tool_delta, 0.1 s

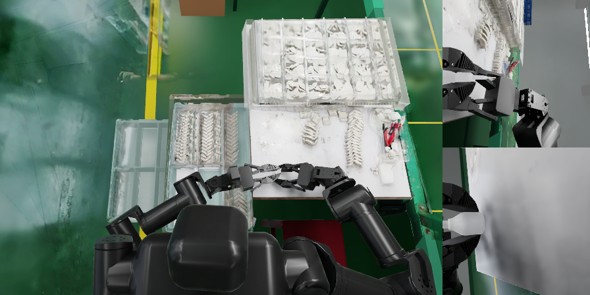R 230 1091 256, -75 63 20, -26 0 -97, 34. L 217 1044 256, 98 1 21, 21 -1 -98, 14. Camera 1526, 1 95 32, 100 -1 0

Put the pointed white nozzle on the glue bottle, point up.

R500500500500500500466 L495500500500500500486
